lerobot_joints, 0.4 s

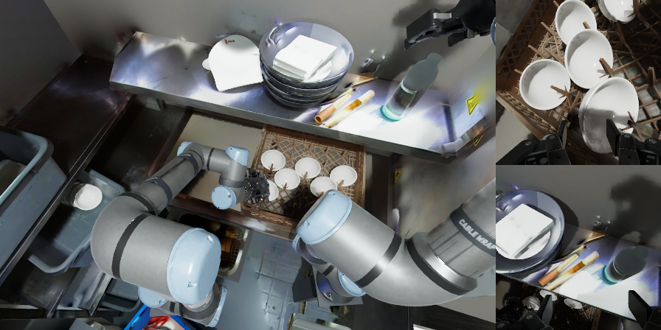R joints 44 -102 42 -53 -69 -43, 373 -356 746, 51 -1 -86, 2 -100 3, 88. L joints -109 -97 -117 -196 -76 -118, 377 -37 124, 51 -43 -74, -86 -18 -48, 51. Camera -86 38 1063, 51 -3 -86, -5 -100 0
{"right_j1.pos": 44.1, "right_j2.pos": -101.9, "right_j3.pos": 42.1, "right_j4.pos": -53.0, "right_j5.pos": -68.9, "right_j6.pos": -43.2, "right_grip.pos": 100, "left_j1.pos": -109.4, "left_j2.pos": -96.8, "left_j3.pos": -116.7, "left_j4.pos": -196.4, "left_j5.pos": -76.4, "left_j6.pos": -117.9, "left_grip.pos": 58}

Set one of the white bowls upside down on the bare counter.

{"right_j1.pos": 44.1, "right_j2.pos": -101.9, "right_j3.pos": 42.1, "right_j4.pos": -53.0, "right_j5.pos": -68.9, "right_j6.pos": -43.2, "right_grip.pos": 100, "left_j1.pos": -110.7, "left_j2.pos": -101.3, "left_j3.pos": -114.9, "left_j4.pos": -193.5, "left_j5.pos": -77.2, "left_j6.pos": -119.0, "left_grip.pos": 19}
